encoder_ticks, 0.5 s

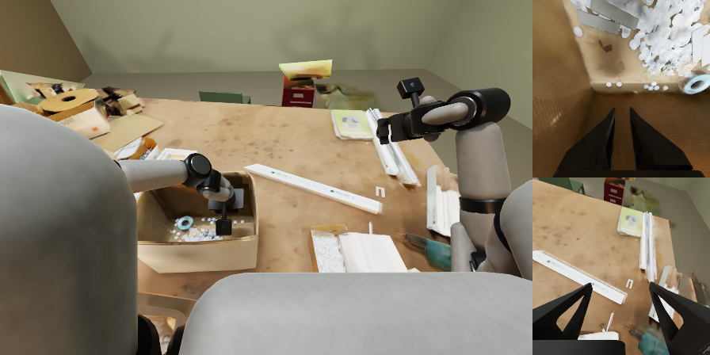R joints -8 30 18 -136 47 89 19, 553 -309 345, 75 -13 -65, 2 -98 21, 89. L joints -52 52 -74 -99 -67 -30 -46, 452 178 101, 22 2 -98, -4 100 1, 22. Torso joints 707. Base. Camera 62 58 659, 70 0 -72, 0 -100 0
1958,2388,2255,498,2578,3062,2267,89,1462,2642,1202,921,1290,1709,1522,22,707,0,0,2048

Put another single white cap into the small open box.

1958,2388,2255,498,2578,3062,2267,89,1521,2586,1210,997,1230,1725,1555,23,707,0,0,2048
